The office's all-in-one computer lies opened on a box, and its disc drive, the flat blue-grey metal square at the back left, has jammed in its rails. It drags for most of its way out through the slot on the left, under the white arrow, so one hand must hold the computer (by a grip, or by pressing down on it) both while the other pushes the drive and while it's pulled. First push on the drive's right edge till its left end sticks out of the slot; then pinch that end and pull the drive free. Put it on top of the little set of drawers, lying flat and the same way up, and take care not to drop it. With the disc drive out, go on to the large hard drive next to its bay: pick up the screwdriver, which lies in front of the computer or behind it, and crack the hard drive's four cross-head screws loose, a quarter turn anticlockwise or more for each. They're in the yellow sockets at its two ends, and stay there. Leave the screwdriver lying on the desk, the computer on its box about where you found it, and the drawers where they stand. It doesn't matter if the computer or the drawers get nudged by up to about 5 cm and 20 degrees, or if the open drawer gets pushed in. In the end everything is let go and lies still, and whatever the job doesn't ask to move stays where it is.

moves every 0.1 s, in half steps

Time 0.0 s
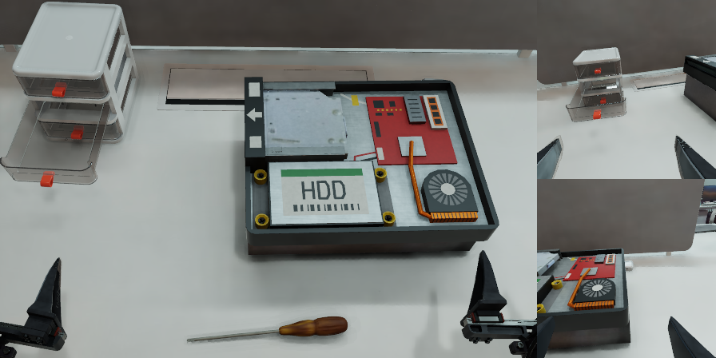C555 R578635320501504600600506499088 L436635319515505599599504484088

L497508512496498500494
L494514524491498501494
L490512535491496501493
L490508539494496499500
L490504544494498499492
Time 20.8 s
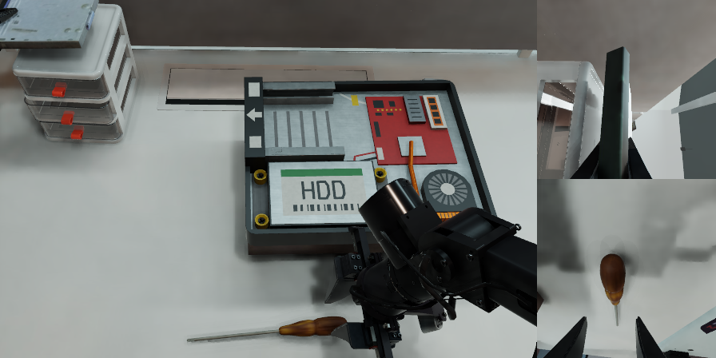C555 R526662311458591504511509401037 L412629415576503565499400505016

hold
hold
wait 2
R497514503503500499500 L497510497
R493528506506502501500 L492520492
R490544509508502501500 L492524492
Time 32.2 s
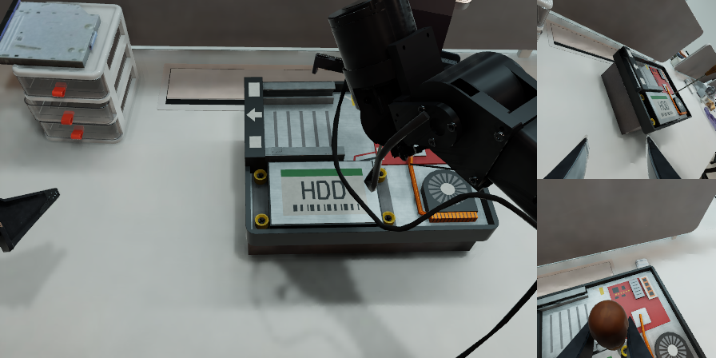C555 R543600361526549583595500470023 L445623331564529571565431470044

R504500500
hold
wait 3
R504504500
R507506499503500499490
R510510498
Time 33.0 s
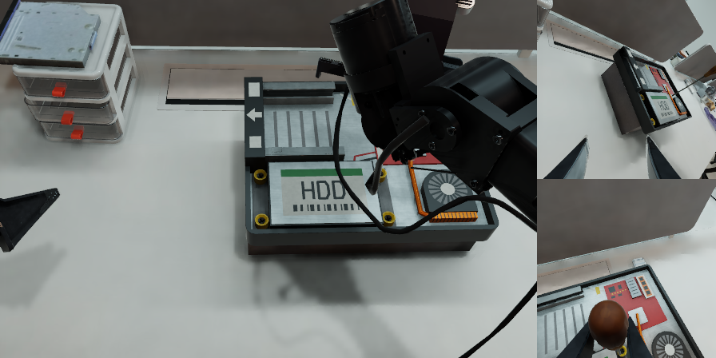C555 R544602361528549583595499468023 L445623331564529571565431470044

R511504500
R508508501503498499490
R503512499
R496516498
R494516499503498499490
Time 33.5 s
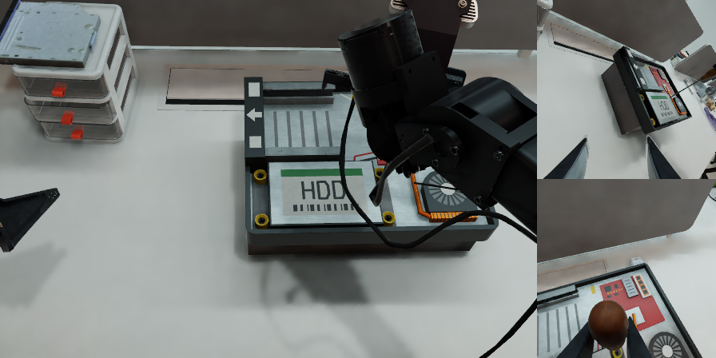C555 R546605360529548583595498468023 L445623331564529571565431470044

R494516499
R494516499
R499518502502496501490
R498522504
R497516503498468499490
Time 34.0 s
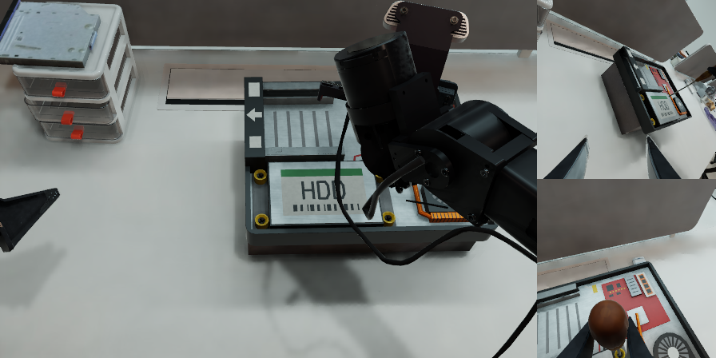C555 R545609361526546585596500471023 L445623331564529571565431470044

R493510501496444500490
R488510502494424498490
R483510499496416494490
R482510497496412494490
R483510495496412494490
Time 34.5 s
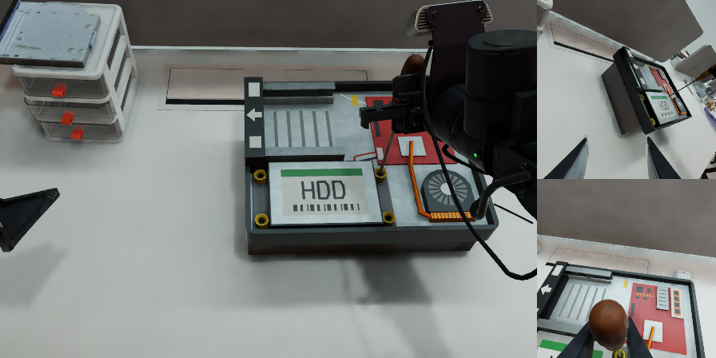C555 R545609362476547585596503526023 L445623331564529571565431470044

R483510493497412492490
R485512489499414493490
R488512488501422494490
R490510487500428496490
R492504488500454496490
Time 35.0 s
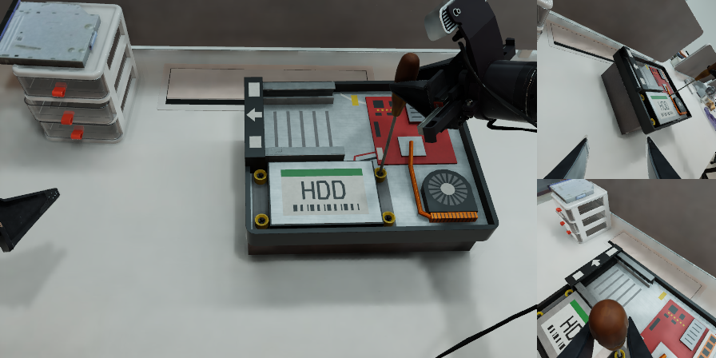C555 R543609361433549557566503575023 L445623331564529571565431470044

R496496490502480496490
R499484493
R498474495500500500490
R495460496504504502490
R495456496503510503490
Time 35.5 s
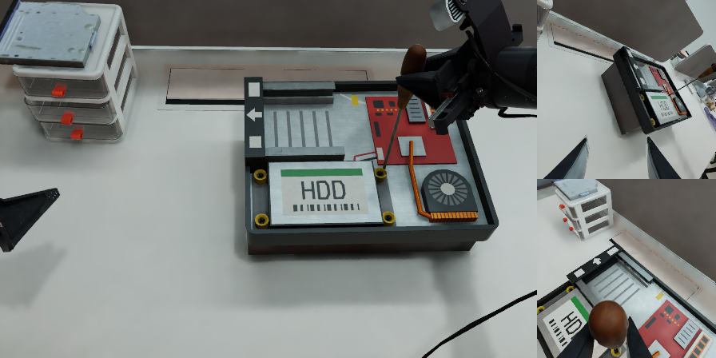C555 R545605362435550557567501575023 L445623331564529571565431470044

R494466484502514505490
R489478474500516504490
R491488481501508503490
R492492492
R493496497
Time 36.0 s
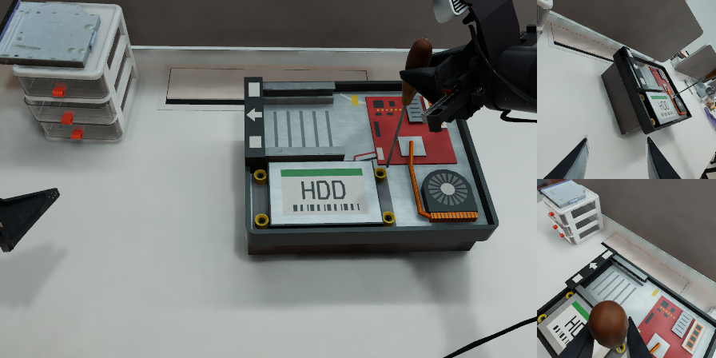C555 R545601359441550563574500568023 L445623331564529571565431470044

R491496496
R491496496500496504490
R491496496500496504490
R492496494501496503490
R493496495
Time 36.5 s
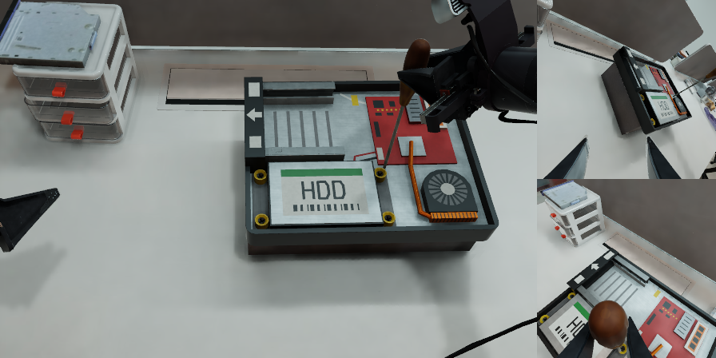C555 R544601359440550563573501568023 L445623331564529571565431470044

R496496498
hold
hold
hold
R472490499502502501490
R444480498502506501490
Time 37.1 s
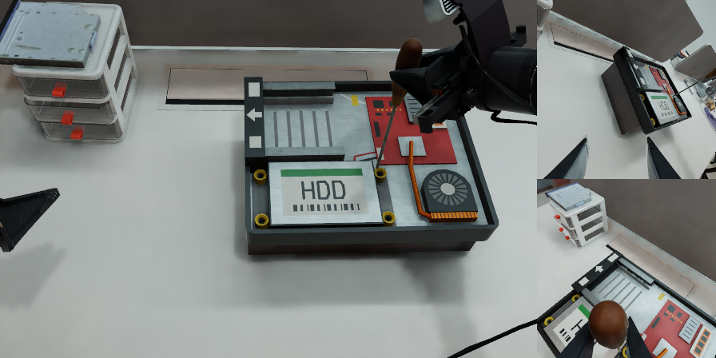C555 R540600358439549562572501569023 L445623331564529571565431470044

R459484500500508500490
R462488503500512500490
R450494505498514499490
R434492502500512500490
R435498505500514500490
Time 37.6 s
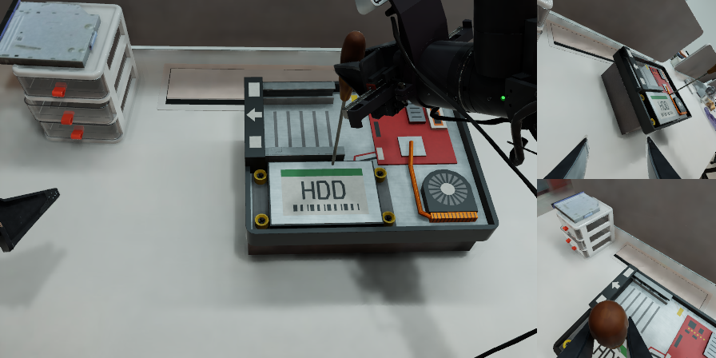C555 R524597357442549565575501566023 L445623331564529571565431470044

R436502508499514497490
R438502508501514498490
R447504508500514500490
R456506507500512500490
R466506507500510500490
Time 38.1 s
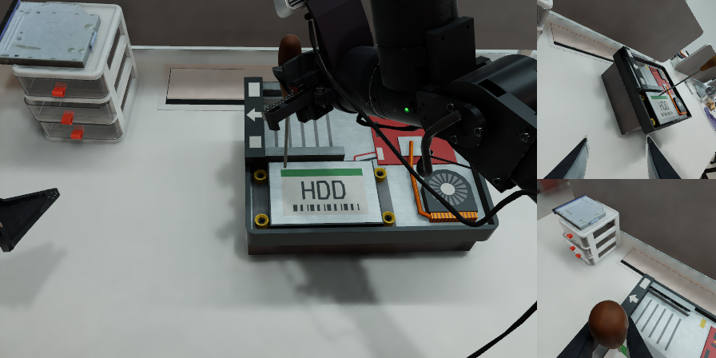C555 R509599356446550568579501562023 L445623331564529571565431470044

R473504506501510498490
R480502507503510499490
R488500508502508501490
R492504508500506500490
R492506508
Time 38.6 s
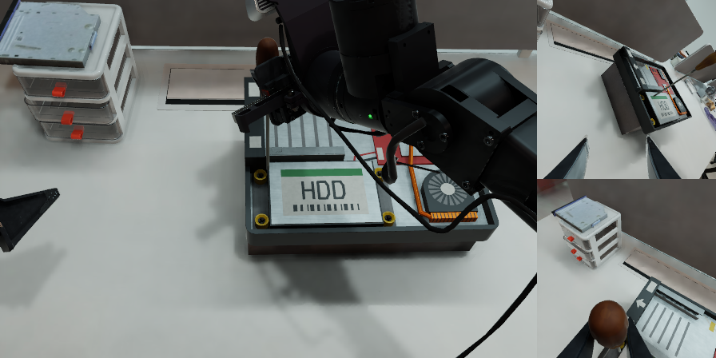C555 R504600356448550569580501560023 L445623331564529571565431470044

R491506505
R491506507
R491506507503506499490
R493504506503506499490
R499502506
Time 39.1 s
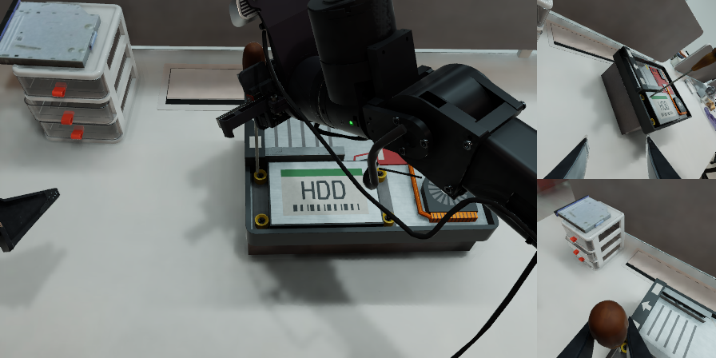C555 R501601356448550569580500560023 L445623331564529571565431470044

R506502507
R506504507
R506504507
R504504506
R503502503
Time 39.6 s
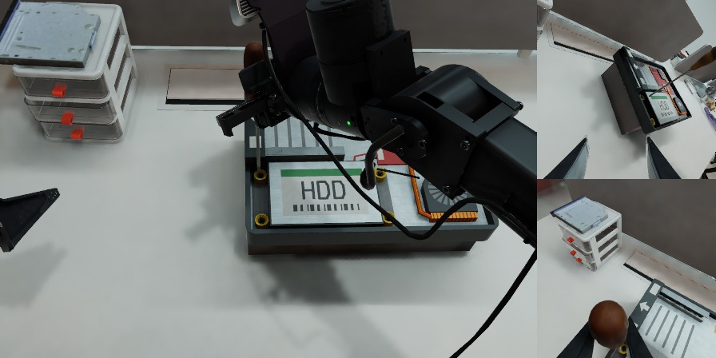C555 R501601357449550570581500558023 L445623331564529571565431470044

hold
hold
hold
R502514505
R502526510499502502490
R503526508
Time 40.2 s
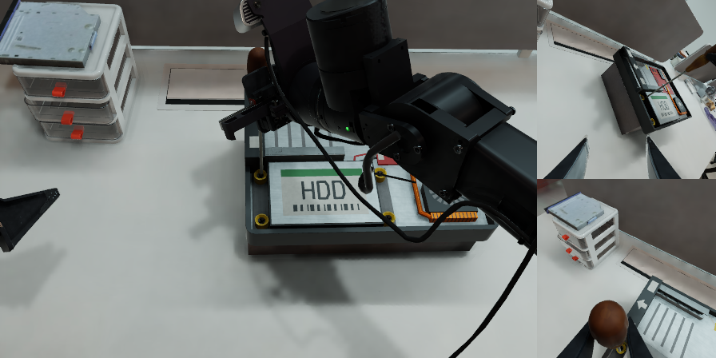C555 R502605358451550571582500557023 L445623331564529571565431470044

R503520508
R501516503
R500514500
R498518499500496500490
R497522501498494499490
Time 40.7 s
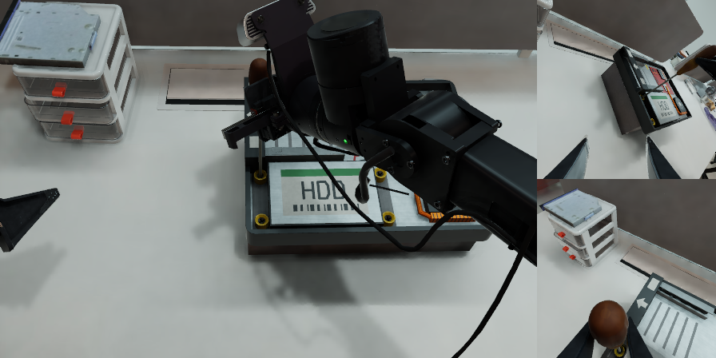C555 R502609359450549571582501557023 L445623331564529571565431470044

R496514500498474499490
R495514496499454497490
R493512491497438497490
R492512488498432495490
R493514486498430495490
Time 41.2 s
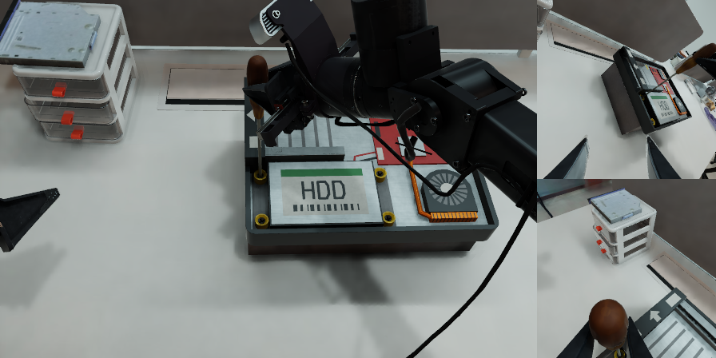C555 R501609360426548547555503584023 L445623331564529571565431470044

R495514485500430496490
R497514486499436497490
R500514485500442496490
R500514485500452496490
R502514486502458496490
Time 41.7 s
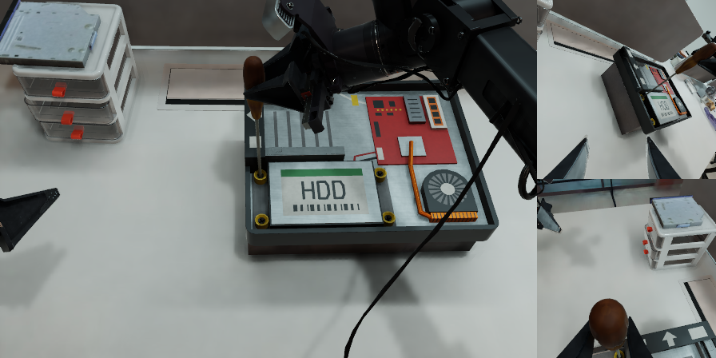C555 R500609359413548512516504599023 L445623331564529571565431470044

R503512488502468496490
R504512491501474498490
R505506493500484496490
R505498493499492497490
R505486493499500497490
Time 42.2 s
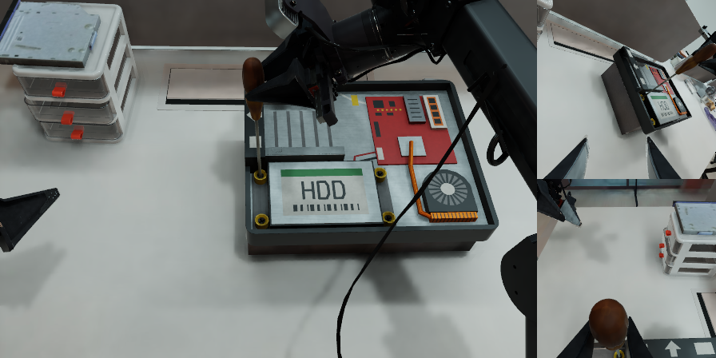C555 R500609358413548498499503600023 L445623331564529571565431470044

R504476495
R502456494500508500490
R501448492497512501490
R501464492496518500490
R498476488497520503490
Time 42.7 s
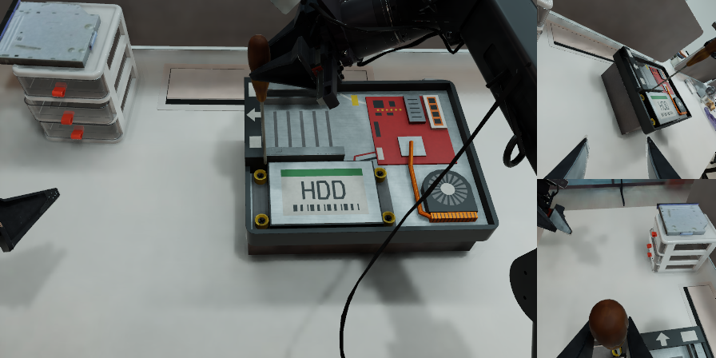C555 R502602359414550508510502599023 L445623331564529571565431470044

R494488493498528504490
R494492498499534502490
R496486500501546503490
R496486500501556503490
R496486505500566504490
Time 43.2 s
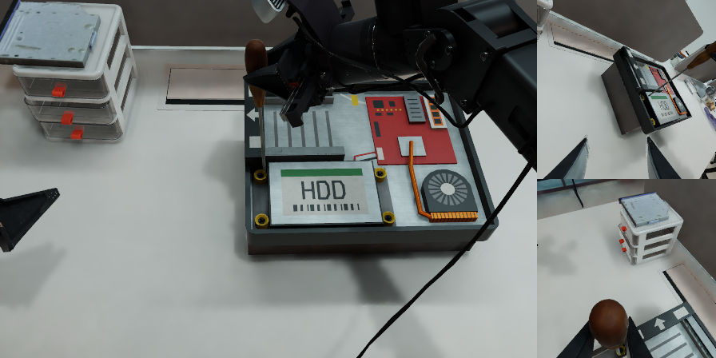C555 R501602358423551537544502590023 L445623331564529571565431470044

R498488506500572504490
R501490507500578504490
R504492506501580503490
R506492507503580503490
R509494504501580503490
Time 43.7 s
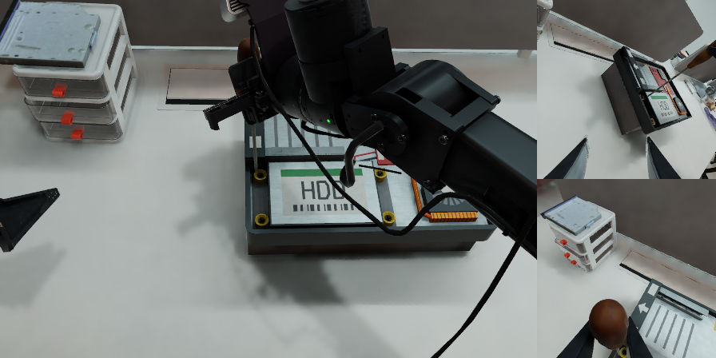C555 R500602359454551573584500554023 L445623331564529571565431470044

R511496505501580503490
R514502504499580502490
R515504500500572500490
R517504496499562497490
R517504496499548497490
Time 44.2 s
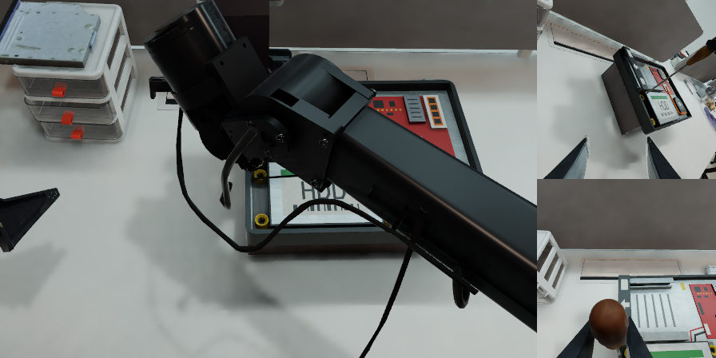C555 R499601360503549587600500497023 L445623331564529571565431470044

R518504494499538497490
R516502494499522497490
R514500493500510496490
R510496496
R508496497
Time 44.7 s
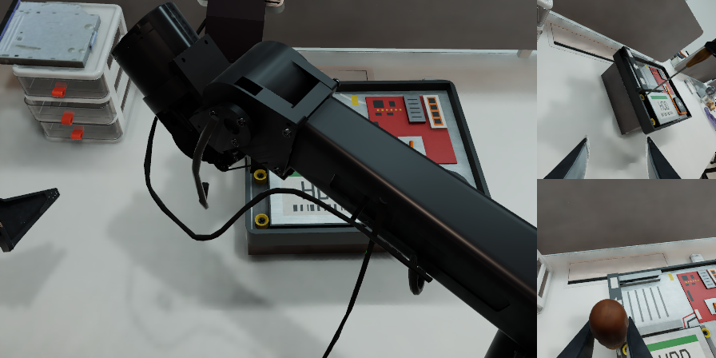C555 R500602359513550586599500485023 L445623331564529571565431470044

R508496497
R508498497
R505498498
hold
hold
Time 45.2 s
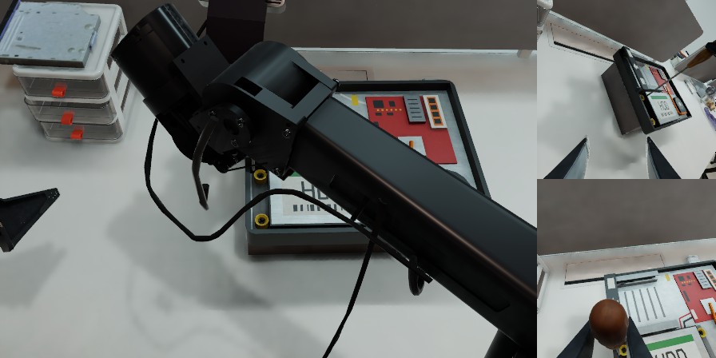C555 R501602359514549586599499484023 L445623331564529571565431470044

hold
hold
R503502499
R505504498503500499490
R507504499
R507500499506500501490
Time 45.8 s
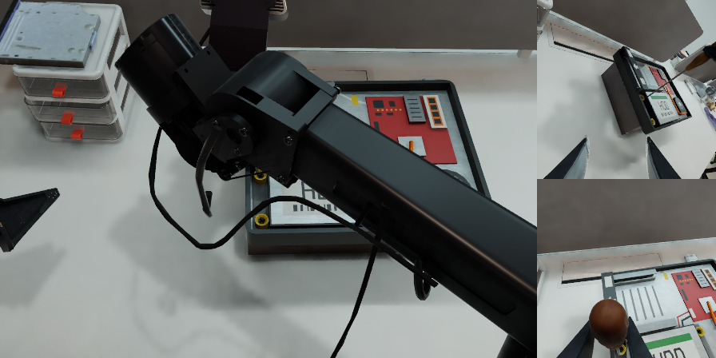C555 R502603359515549586599498484023 L445623331564529571565431470044

R504502500
R502504501
R501510503
R503514503503500499490
R503516503
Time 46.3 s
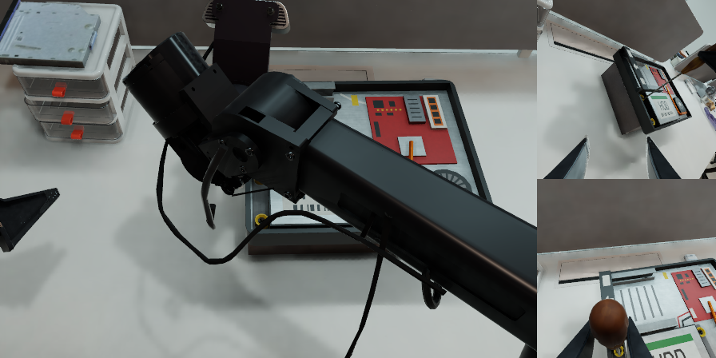C555 R503607359516547587599498483023 L445623331564529571565431470044

R503514503
R502518505502496501490
R501524507500494500490
R498518506498478499490
R495512502496462500490
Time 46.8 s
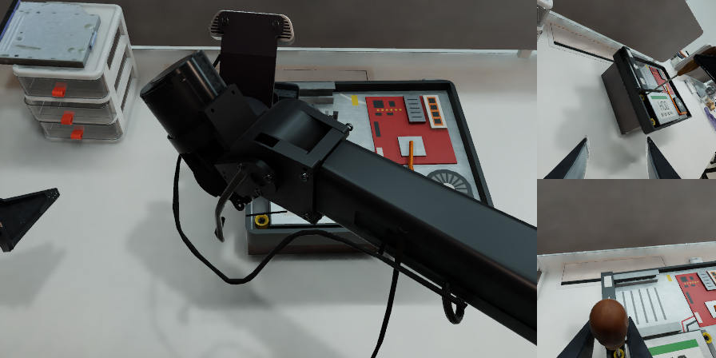C555 R503609359509544589599500490023 L445623331564529571565431470044

R490512502493446497490
R488512502493438495490
R487512501494434493490
R486512498496434494490
R487512495496434494490
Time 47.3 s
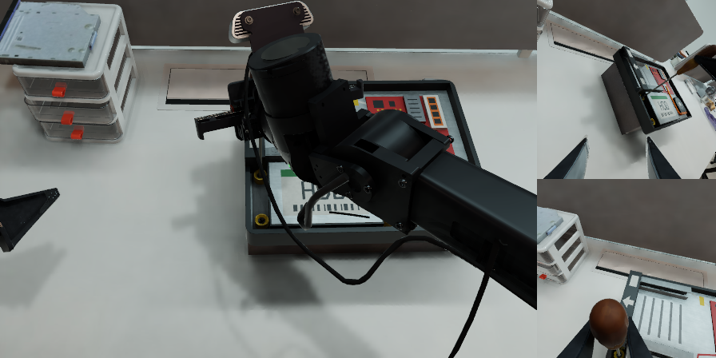C555 R503609360470547583594501533023 L445623331564529571565431470044

R488512493496432494490
R488514493496432494490
R489514489498432495490
R491512490498434495490
R491512490498434495490
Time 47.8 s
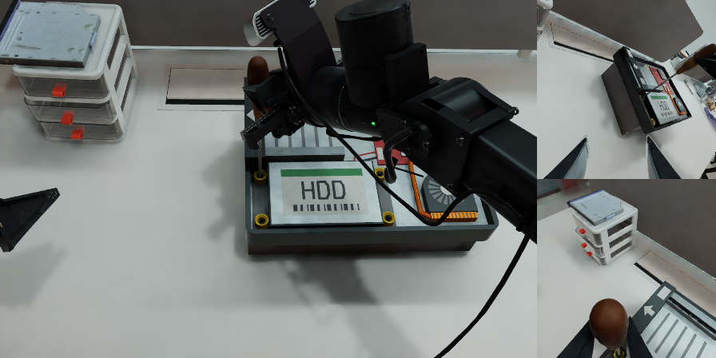C555 R502609360435548558567501574023 L445623331564529571565431470044

R494512489500438496490
R495512487501442498490
R498504490499464497490
R499498493499482497490
R500486496499496497490
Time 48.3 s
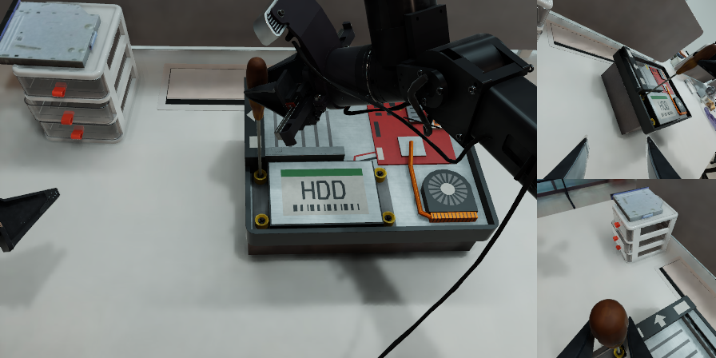C555 R502609359422550538545502589023 L445623331564529571565431470044

R500474496
R499456497503506503490
R498446499502510505490
R495466485500514504490
R498484475500516504490
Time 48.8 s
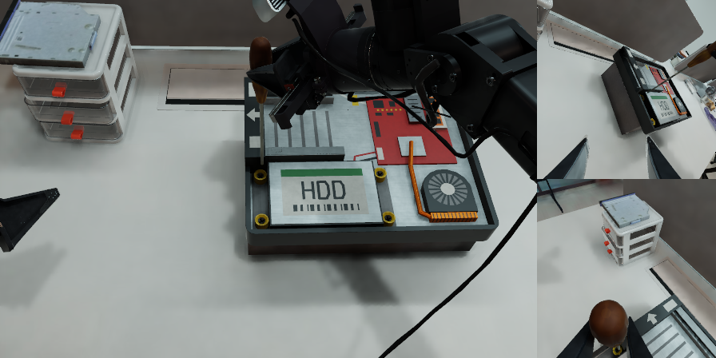C555 R503602358427551546553500585023 L445623331564529571565431470044

R495496481500508504490
R496494494
R496492498
R494492498
R494490498
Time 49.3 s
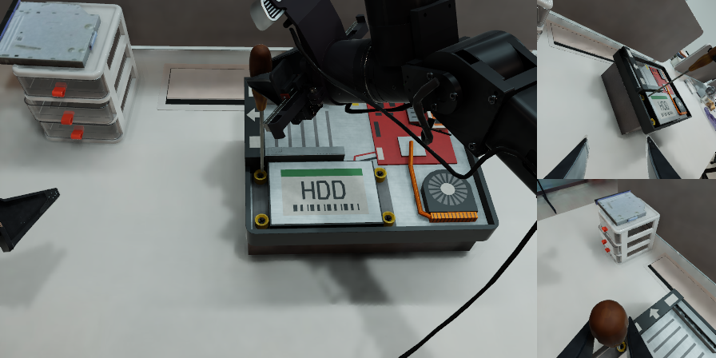C555 R503602357429551549556500583023 L445623331564529571565431470044

R494490498
R495492496
R497494497
R499498497
hold
